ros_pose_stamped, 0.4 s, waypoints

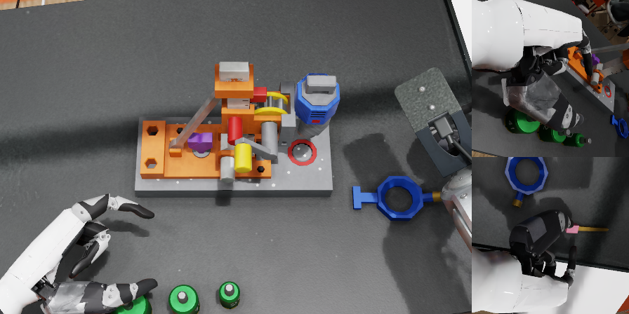R 412 -261 41, 53 23 -82, 44 -90 3, 32, tips 11 79 184, 0 128 183, -11 82 116, -28 85 117, -46 87 119. L 284 102 108, -3 -96 -28, -100 5 -7, 61, tips 6 -63 187, -4 -142 182, -16 -83 118, -33 -83 117, -51 -87 118. Camera 94 36 769, 39 -5 -92, -14 -99 0
right_pose: {position: {x: 0.4120, y: -0.2612, z: 0.0405}, orientation: {x: -0.928, y: -0.220, z: -0.296, w: 0.055}}
right_gripper: {position: 0.0325}
right_thumb: {thumb_x: 0.0106, thumb_y: 0.0791, thumb_z: 0.1839}
right_index: {index_x: -0.0003, index_y: 0.1277, index_z: 0.1830}
right_middle: {middle_x: -0.0107, middle_y: 0.0824, middle_z: 0.1163}
right_ring: {ring_x: -0.0281, ring_y: 0.0848, ring_z: 0.1171}
right_little: {little_x: -0.0460, little_y: 0.0872, little_z: 0.1190}
left_pose: {position: {x: 0.2836, y: 0.1019, z: 0.1082}, orientation: {x: 0.535, y: -0.596, z: 0.434, w: 0.413}}
left_gripper: {position: 0.0607}
left_thumb: {thumb_x: 0.0059, thumb_y: -0.0632, thumb_z: 0.1872}
left_index: {index_x: -0.0037, index_y: -0.1421, index_z: 0.1823}
left_middle: {middle_x: -0.0156, middle_y: -0.0832, middle_z: 0.1176}
left_ring: {ring_x: -0.0330, ring_y: -0.0833, ring_z: 0.1168}
left_little: {little_x: -0.0508, little_y: -0.0871, little_z: 0.1180}

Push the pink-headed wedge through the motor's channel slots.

right_pose: {position: {x: 0.4178, y: -0.2578, z: 0.0061}, orientation: {x: -0.927, y: -0.220, z: -0.297, w: 0.055}}
right_gripper: {position: 0.0303}
right_thumb: {thumb_x: 0.0106, thumb_y: 0.0786, thumb_z: 0.1841}
right_index: {index_x: -0.0003, index_y: 0.1282, index_z: 0.1831}
left_pose: {position: {x: 0.2827, y: 0.1012, z: 0.1072}, orientation: {x: 0.536, y: -0.595, z: 0.433, w: 0.414}}
left_gripper: {position: 0.0657}
left_thumb: {thumb_x: 0.0059, thumb_y: -0.0638, thumb_z: 0.1872}
